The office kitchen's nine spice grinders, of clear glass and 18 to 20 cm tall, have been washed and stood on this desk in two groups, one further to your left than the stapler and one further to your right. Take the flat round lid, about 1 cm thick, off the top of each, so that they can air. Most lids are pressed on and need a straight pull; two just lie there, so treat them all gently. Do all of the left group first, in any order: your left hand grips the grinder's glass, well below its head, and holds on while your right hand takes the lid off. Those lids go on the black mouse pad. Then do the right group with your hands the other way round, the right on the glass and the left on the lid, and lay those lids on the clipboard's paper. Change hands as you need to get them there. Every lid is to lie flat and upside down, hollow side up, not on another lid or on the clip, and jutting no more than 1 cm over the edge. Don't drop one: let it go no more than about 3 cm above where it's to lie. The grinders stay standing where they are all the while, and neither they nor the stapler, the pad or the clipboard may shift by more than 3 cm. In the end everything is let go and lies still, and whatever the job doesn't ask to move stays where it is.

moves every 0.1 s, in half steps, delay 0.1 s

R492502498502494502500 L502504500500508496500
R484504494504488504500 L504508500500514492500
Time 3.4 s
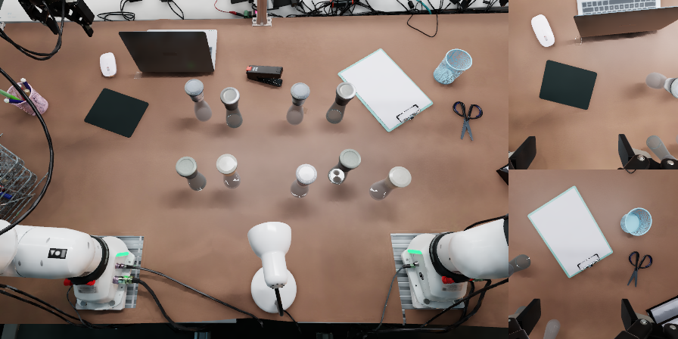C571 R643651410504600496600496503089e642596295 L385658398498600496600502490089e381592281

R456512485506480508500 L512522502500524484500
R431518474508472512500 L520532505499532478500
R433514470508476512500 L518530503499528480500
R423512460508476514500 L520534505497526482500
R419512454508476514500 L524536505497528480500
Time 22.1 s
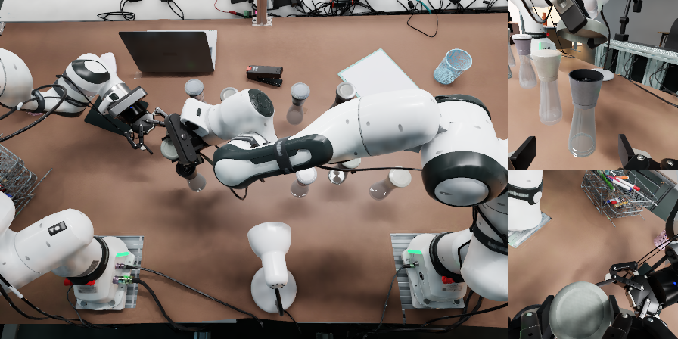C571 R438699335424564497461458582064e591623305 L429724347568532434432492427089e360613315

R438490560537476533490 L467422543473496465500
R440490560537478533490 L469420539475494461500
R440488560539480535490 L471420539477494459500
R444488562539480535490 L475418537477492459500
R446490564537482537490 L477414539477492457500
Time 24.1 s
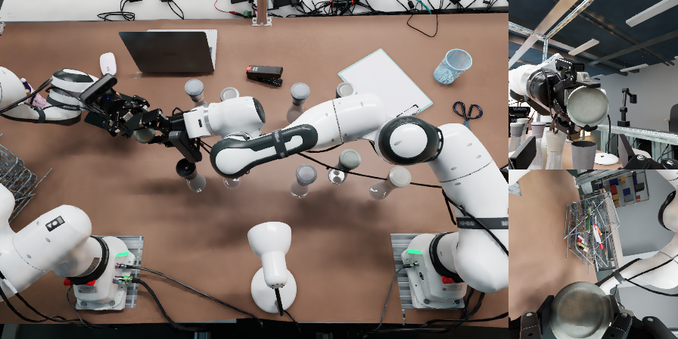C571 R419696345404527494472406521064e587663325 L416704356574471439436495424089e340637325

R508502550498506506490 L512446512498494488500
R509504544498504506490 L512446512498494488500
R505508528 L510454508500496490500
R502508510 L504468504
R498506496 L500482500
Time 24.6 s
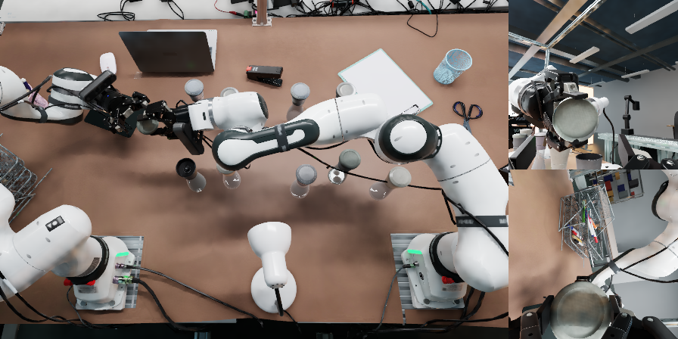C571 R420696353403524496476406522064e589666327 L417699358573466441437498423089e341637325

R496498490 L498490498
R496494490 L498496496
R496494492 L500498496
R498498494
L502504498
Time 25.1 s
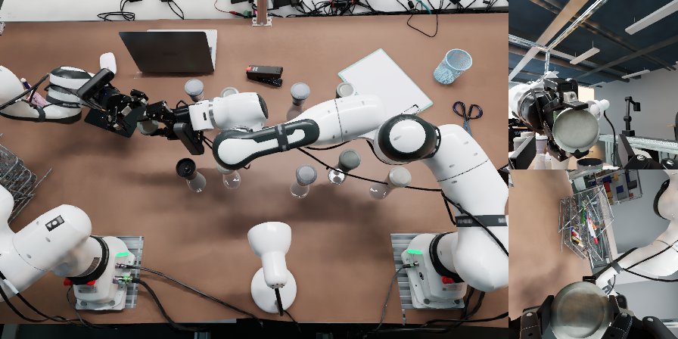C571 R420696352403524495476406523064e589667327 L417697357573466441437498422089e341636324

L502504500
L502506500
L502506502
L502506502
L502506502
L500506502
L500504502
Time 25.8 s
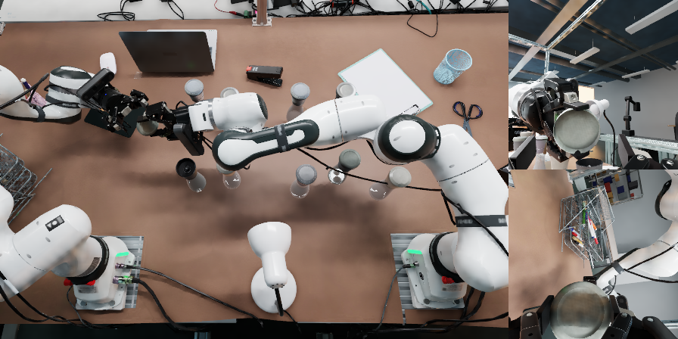C571 R420696352403524495476406522064e588667327 L417697357574467441437498422089e341635324

hold
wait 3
L514498492
L526494485
L541486473
L553480464
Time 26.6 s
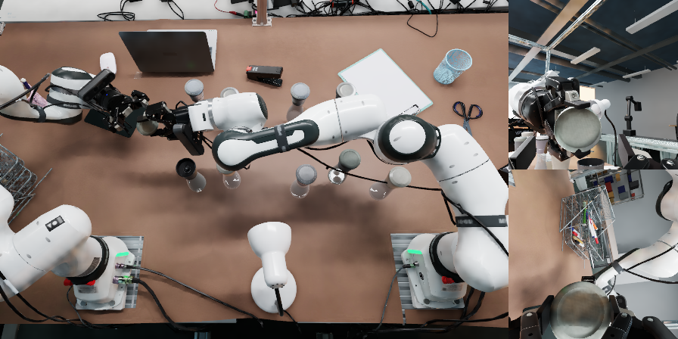C571 R420696352403524496475406522064e588667327 L419697356574466442438499422089e342634324

L551476462
L547476461
L533480469
L521484479
L510488486
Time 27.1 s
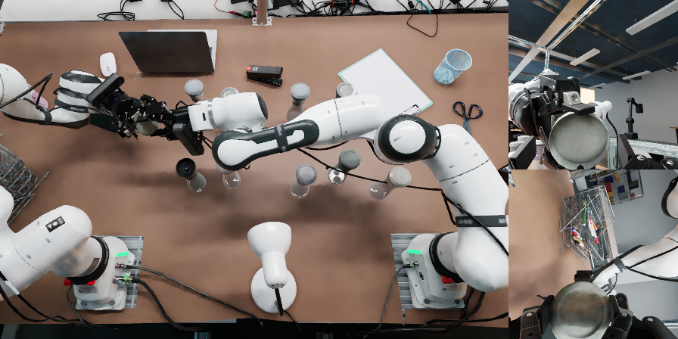C571 R420696352403524496475406522064e588667327 L426695352573466441437499422089e344631323

L506490492
L504492494
L504492494
L504492496500500502460
L504492496500500502460
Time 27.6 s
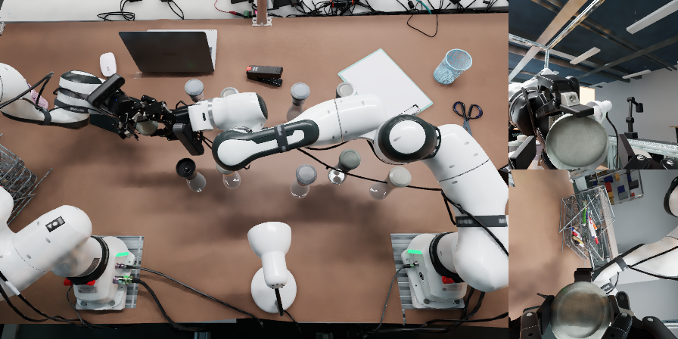C571 R420696352403524496475406522064e588667327 L427695351574466441437499422089e345629323

L502492496500500502460
L500494498500500502460
L500496500500500500460
L500498500500500500460
L500498500500500500460
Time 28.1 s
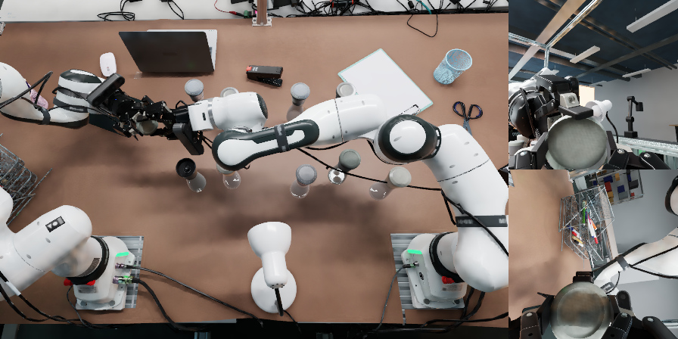C571 R420696352403524496475406522064e588667327 L428694350574467441437499422064e345628322

hold
hold
hold
hold
R500502500500500500525
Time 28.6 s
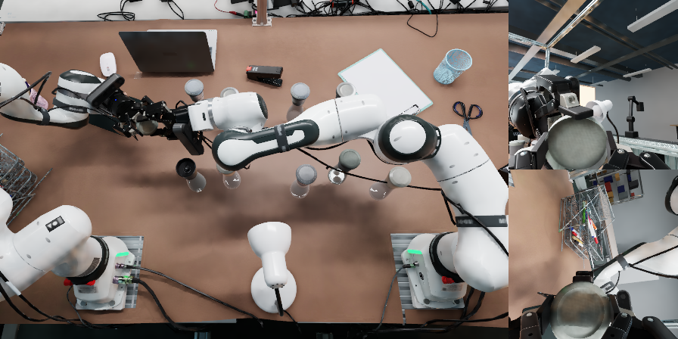C571 R420696352403524496475406522064e588667327 L428694350574467441438499422064e345628322

R500502500500500500525
R500504500500500500525
R500502500500500500519
R500498500502500500506 L496504500
R500494500 L492506502
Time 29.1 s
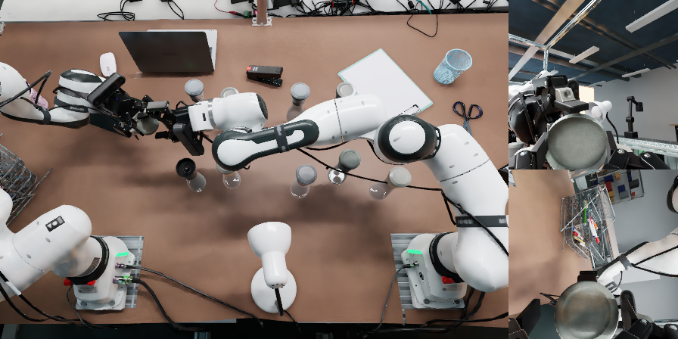C571 R420697352403525496475406522089e588667327 L428693350573467441437499422064e345628322

R500494500 L492506502
R500494500 L494506502
R500494500 L496506500
R500496500 L496504500
hold
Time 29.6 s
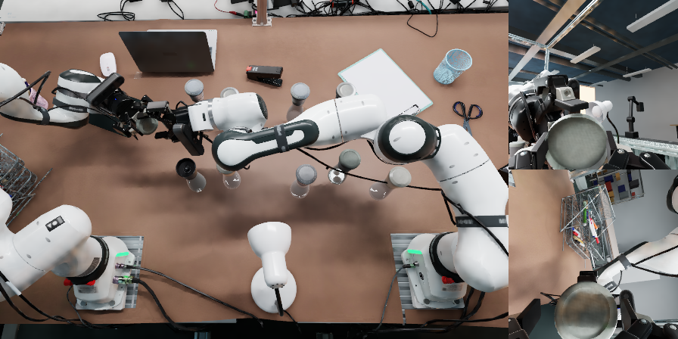C571 R420696352403525496475406522089e588667327 L428693350574467441438499422064e345628322

hold
R522494501 L484508512
R544490501 L467516525
R562486504498502500500 L447526540502502504490
R578486506494502498500 L432532552506502508490
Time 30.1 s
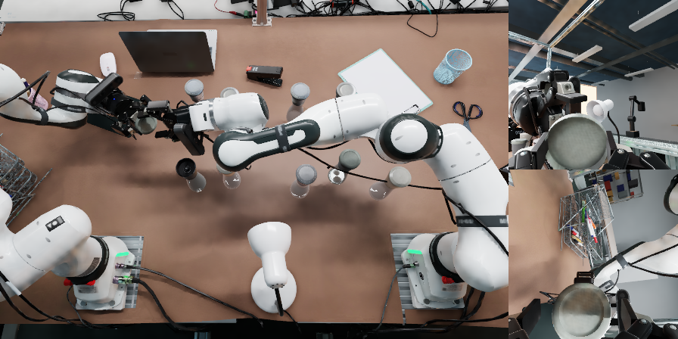C571 R421695352403524497476405522089e590665328 L426694352575468442439498421064e344628321

R574488508490506494500 L422540558512502516490
R566490508486508492500 L420544560515502522490
R548492503486508492500 L433538548515502518490
R536490505486510492500 L433540546517500525490
R528488511484512492500 L431546542521500531490
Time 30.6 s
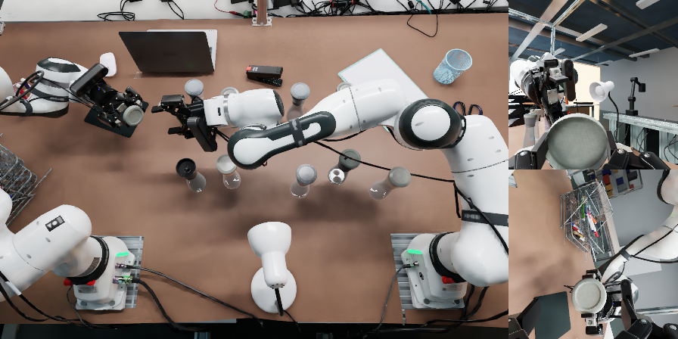C571 R431693355404526499474407528089e598657332 L413700361580483442441496420064e343629321

R522490511486510494500 L447538532517500527490
R518488515484512494500 L443538532519500531490
R514488516482514493500 L439540532523498537490
R509488520482516493500 L431546534527498545490
R505486520480518491500 L425546534529498549490
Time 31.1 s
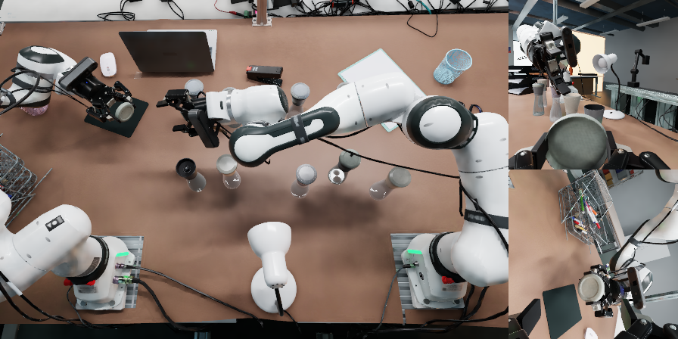C571 R435693358405531503473412539089e599649331 L402708368582506443444494418064e343626319

R499484518480518491500 L423544534529498549490
R497482518480518493500 L425544532529498549490
R493480520482518493500 L427546532529498549490
R491482522480518493500 L429550528527498549490
R489482522480516493500 L431552524527500549490
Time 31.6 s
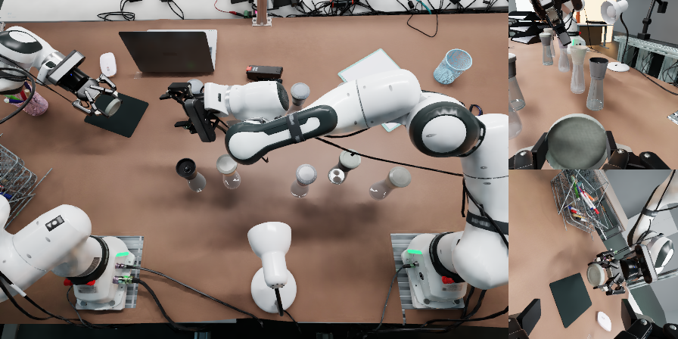C571 R436692363408537510473419552089e597642326 L388716376577541451449494414064e347618314

R487482520480516493500 L433554520525500549490
R487482518480514491500 L435552518525502549490
R485484518480514491500 L433550518524502551490
R486482516478514491500 L433546518524502551490
R484482514478514493500 L431544518524502551490
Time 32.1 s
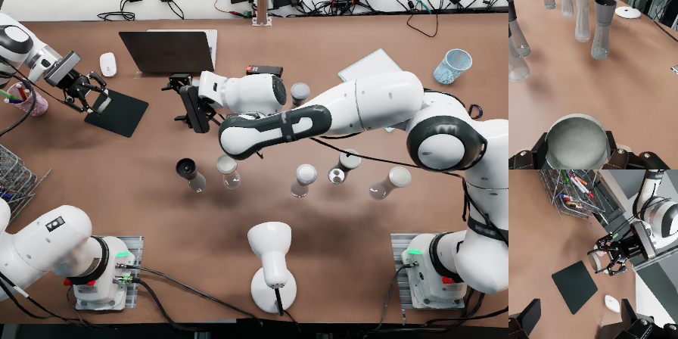C571 R437691368411544516476427564089e593636319 L375725383562570463453495412064e352611310

R484484514478514493500 L431540516524500551490
R484488512478514493500 L429540516525500549490
R484490512478514491500 L430540514525502549490
R482490511478514491500 L430540514525502549490
R482490511476516491500 L434548514525502549490
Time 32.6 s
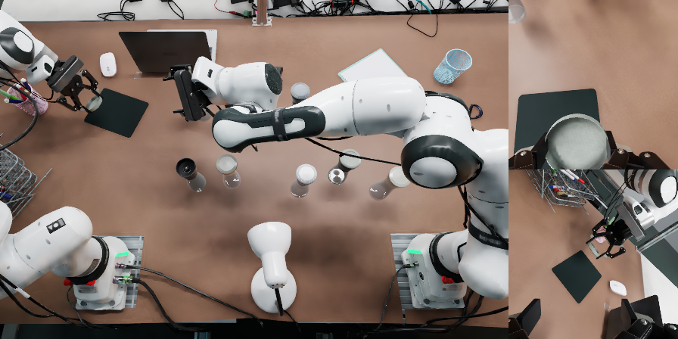C571 R438689374417551521481438576089e589632312 L360733390534592481457497410064e358605305

R480490509476516491500 L436556512525500549490
R480494507476514491500 L448570508523500545490
R478496503478512493500 L460578503519500539490
R478500497484508496500 L474566499513502528490
R478502491486506496500 L486562498507502520490
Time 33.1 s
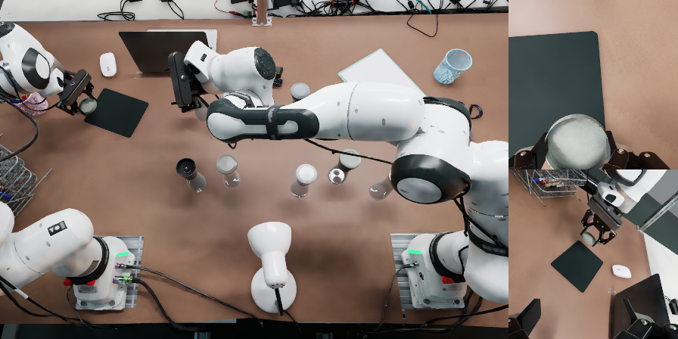C571 R438687379422558523487449585089e585631307 L349743393510599496458500409064e361604303

R478508485490502496500 L494558500506502514490
R476508483490500496500 L496560504504502512490
R477510481492500498500 L500560504502502510490
R477510481494498498500 L502554504500502506490
R477512481494498498500 L504550504
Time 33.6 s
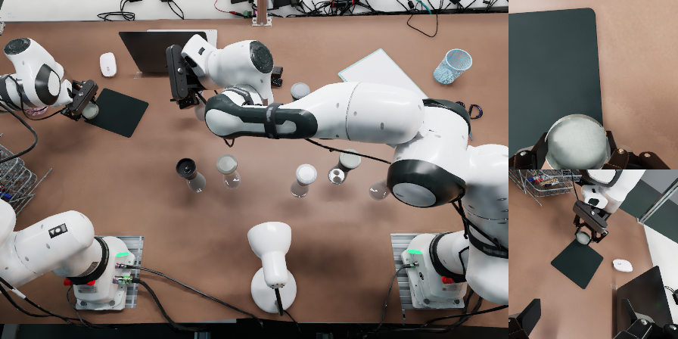C571 R438686381424560523491454588089e584632306 L347750393501600501459501409064e362605305

R477512481494498498500 L504544504
R478510485 L502544504
R482508493 L502544504
R488508500498502500500 L504546504
R496506506 L504544506
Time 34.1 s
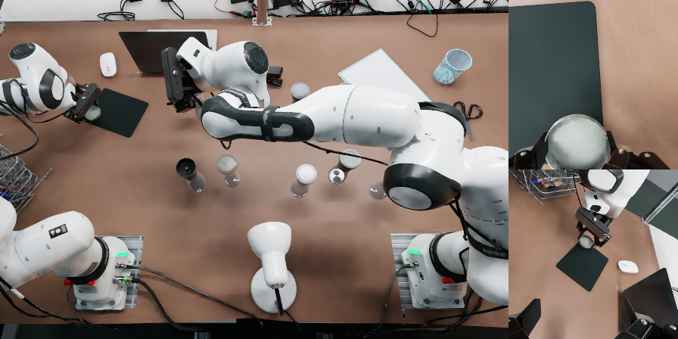C571 R436687378424562521489456589089e583633305 L347753393501600501459502409064e361606307

R500502506 L504538506
R502498504 L504532506
R502496500 L504528506
R502498498 L504526508
L504524508
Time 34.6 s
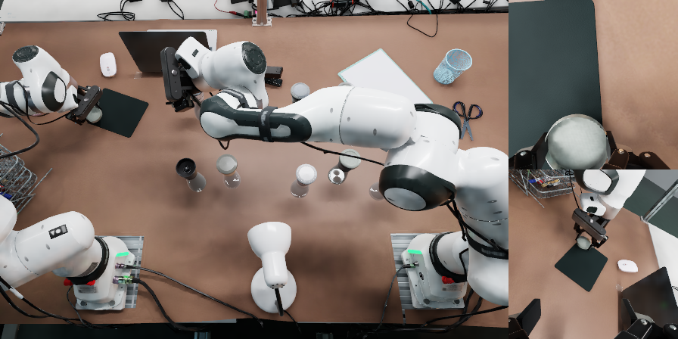C571 R435688379424561522490456589089e582634305 L347756392501600501458501409064e361607309

L502518510
L500510508
L498504506
L496498502
L498494498
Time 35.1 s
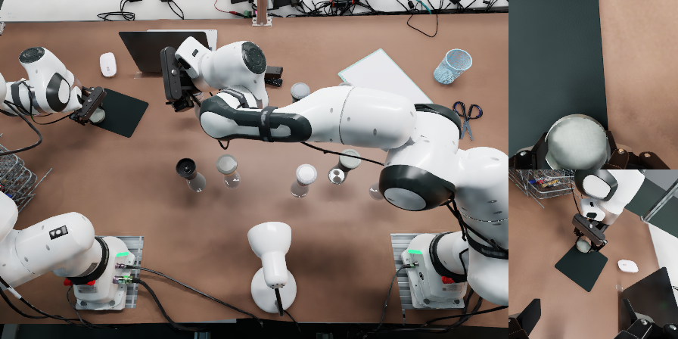C571 R435688379424562522490456589089e582634305 L348759394500600500458500409064e360610312

L500494496
L500494496
L500494496
L500494496
L500494496
L500494496
L500494496
L502498496
L502502496
R504498500 L502504498
R502496500 L502506498
R502496500 L502506498500500500514
R502496500 L502506498500500500512
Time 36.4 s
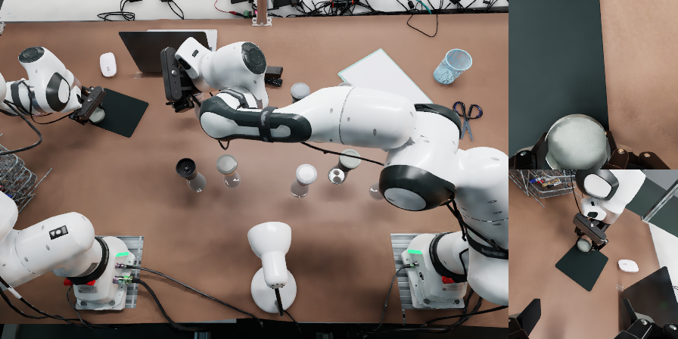C571 R435688379424562522490457590089e582634305 L347759394500600500458500409064e360610312

L502506498500500500512
L502506498500500500508
L502506498
L502506498
L502506498
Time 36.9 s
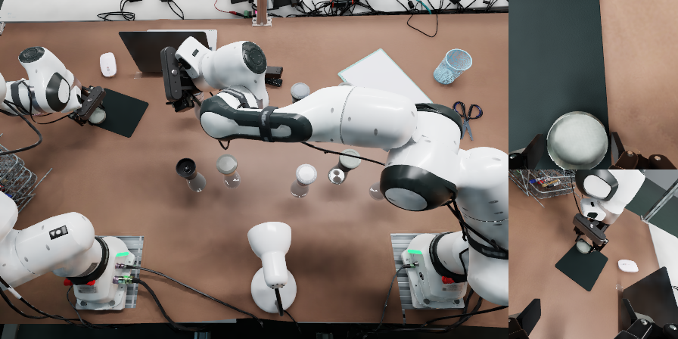C571 R435688378424562522490457589089e582634305 L347759394500600500458500409076e360610312

L502506498
L502506498
L500506500
L500504502
R500502500498500500500 L500482502
R502502500 L500460502
